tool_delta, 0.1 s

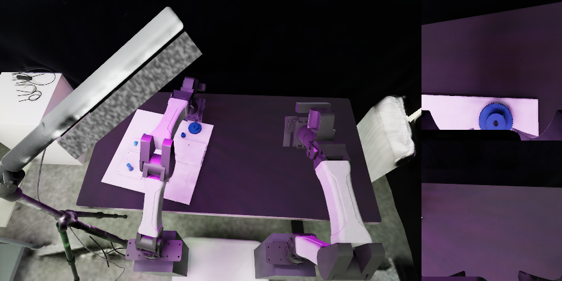R 282 759 440, 0 66 75, 100 0 -1, 73. L -95 927 629, 9 89 44, 97 1 -22, 51. Camera 998, -2 87 50, 100 2 0

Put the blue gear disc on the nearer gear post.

L489505514499496501501
